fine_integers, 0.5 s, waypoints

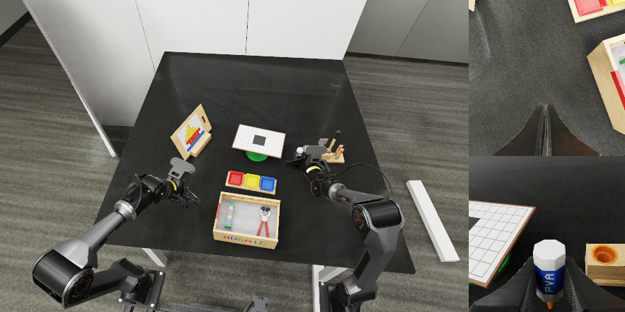R 494 -209 129, 89 18 -42, 14 -98 -13, 24. L 266 206 190, 43 -19 -88, -41 -91 0, 0. Camera -137 33 999, 57 2 -82, 6 -100 2
49367,-20938,12891,-24970,-816,-15803,2381,26632,20645,18963,28868,-6225,7157,0

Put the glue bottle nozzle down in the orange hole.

51452,-27187,12188,-23679,-884,-19906,0,26617,20642,18941,28868,-6224,7154,0
